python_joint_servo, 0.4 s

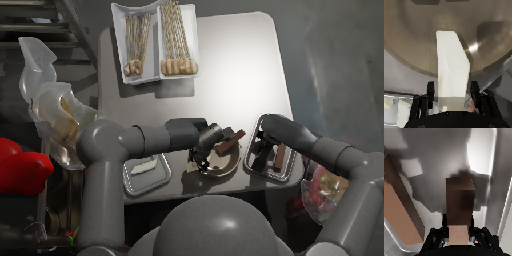R joints 72 35 -117 -74 -26 -12 47, 446 -241 19, 13 -5 -99, 41 91 1, 24. L joints -84 2 126 -75 -131 59 29, 344 29 77, -10 13 -99, -81 -59 0, 50. Camera 78 29 1347, 30 1 -95, 0 -100 -1
right.servo_j([1.260, 0.612, -2.047, -1.295, -0.461, -0.203, 0.815])
right.gripper.move(0.024)
left.servo_j([-1.465, 0.033, 2.192, -1.302, -2.293, 1.030, 0.507])
left.gripper.move(0.050)

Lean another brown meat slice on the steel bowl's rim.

right.servo_j([1.343, 0.662, -2.032, -1.382, -0.418, -0.267, 0.889])
right.gripper.move(0.009)
left.servo_j([-1.569, 0.077, 2.172, -1.413, -2.377, 1.041, 0.551])
